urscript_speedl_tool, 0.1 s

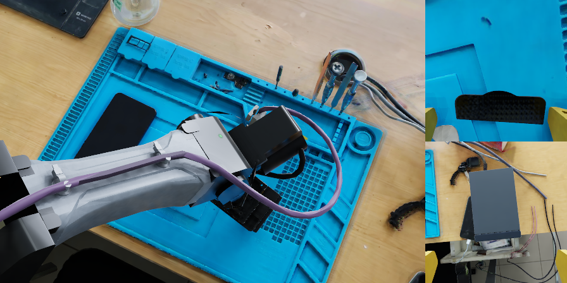R 302 472 -46, 23 88 42, 86 1 -50, 93. L 8 763 218, 7 98 20, 78 7 -62, 86. Camera 783, -2 94 35, 100 2 0

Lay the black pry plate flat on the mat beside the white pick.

speedl(in_tool([0.000, 0.000, 0.000, 0.00, 0.00, 0.00]), a=5) # right
rq_move(0) # right
speedl(in_tool([0.082, 0.023, -0.301, -0.13, 0.10, 0.03]), a=5) # left
rq_move(15) # left
